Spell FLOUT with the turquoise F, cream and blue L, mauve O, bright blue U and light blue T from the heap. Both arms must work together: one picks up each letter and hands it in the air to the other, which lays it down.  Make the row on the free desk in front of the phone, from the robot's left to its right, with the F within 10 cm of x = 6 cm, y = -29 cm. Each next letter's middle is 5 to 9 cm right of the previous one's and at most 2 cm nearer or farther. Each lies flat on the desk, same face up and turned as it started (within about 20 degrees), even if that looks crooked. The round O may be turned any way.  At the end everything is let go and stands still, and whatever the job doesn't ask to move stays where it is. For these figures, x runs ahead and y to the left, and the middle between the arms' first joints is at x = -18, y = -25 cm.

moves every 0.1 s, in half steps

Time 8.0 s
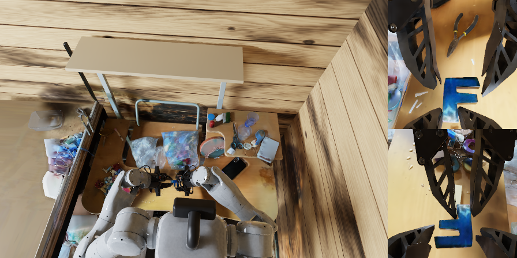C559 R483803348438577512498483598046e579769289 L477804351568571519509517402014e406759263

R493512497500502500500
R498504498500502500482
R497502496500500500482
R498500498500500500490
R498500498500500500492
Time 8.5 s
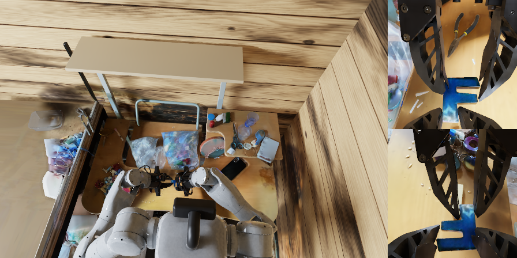C559 R482804348438578513499483599037e578770288 L477804351568571519510517402014e406759263

R498500498500500500492
R498498500500500500492
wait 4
L496494499500500500514
L491488497500500500510
R502500500 L479478495500500500506
L465470496
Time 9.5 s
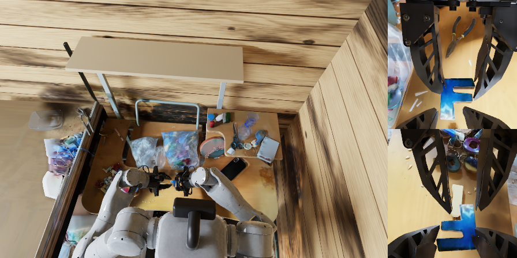C559 R482804348438577513499483599036e578769288 L475801349569571518509516402024e405757262

R520508487496492501490 L452480504499492504500
R537516476492484499490 L443494509497486507500
R572530460488472498490 L412504519491476510500e478472487
R594538446484462499490 L385510527486466512500e472468490
R605544450483464495490 L362514535485460517521
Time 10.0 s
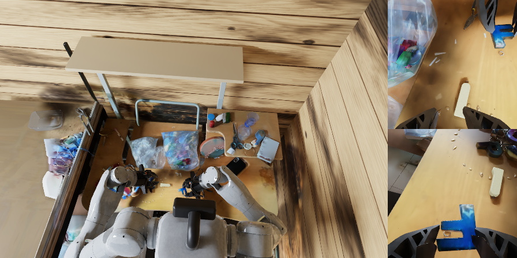C559 R495809338437577490475492596036e587765287 L455800353559577524527510404027e400752260

R595544452483466495490 L356514534482460515521
R566536469488476498490 L352512535482458515512
R542532485493488497490e531474515 L352512537485458517500
R517526493e523476518 L354512536485458517500
R512526500 L352512537482458515500e467462532
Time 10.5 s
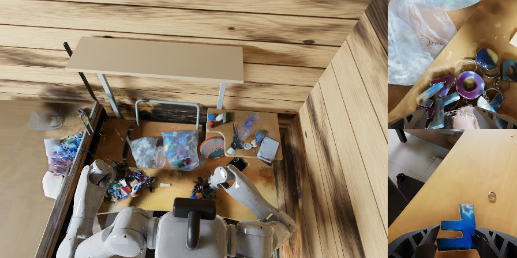C559 R507817332441577475460499592036e595760288 L419804361539588529559501419043e396746263

R504518499 L354510534482458515500e466458540
R504512499 L351512533483458517500
R502506500e510488511 L359514531484460515500
R500504498e512486512 L363512533484462515500
R506502501 L393522526488470512500
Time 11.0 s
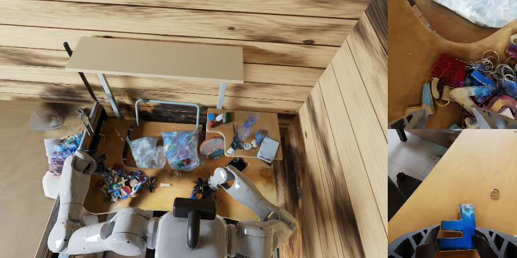C559 R507819331441577475460500592036e596759290 L385807368518595524582499443043e390739275

R504502501 L422530519491478510500
L459532509495488505500
L481524505498494502500
Re510488511 L492514503
Re510486513 L494506501
